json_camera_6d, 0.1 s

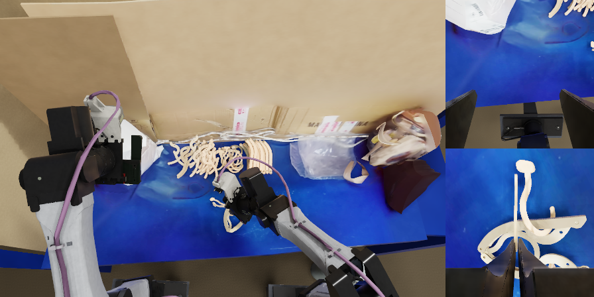R 28 197 877, -61 14 78, 50 -70 52, 2. L -239 50 643, 1 -10 100, 100 4 0, 87. Camera 921, 1 -42 -91
{"right": {"position": [0.028, 0.197, 0.877], "rotation": [-0.618, -0.704, -0.349, 0.501, -0.695, 0.516], "gripper": 0.002}, "left": {"position": [-0.239, 0.050, 0.643], "rotation": [0.042, -0.994, -0.098, 0.999, 0.043, -0.003], "gripper": 0.087}}

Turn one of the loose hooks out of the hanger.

{"right": {"position": [0.028, 0.177, 0.870], "rotation": [-0.738, -0.554, -0.385, 0.385, -0.815, 0.434], "gripper": 0.000}, "left": {"position": [-0.239, 0.049, 0.643], "rotation": [0.042, -0.994, -0.098, 0.999, 0.043, -0.003], "gripper": 0.087}}
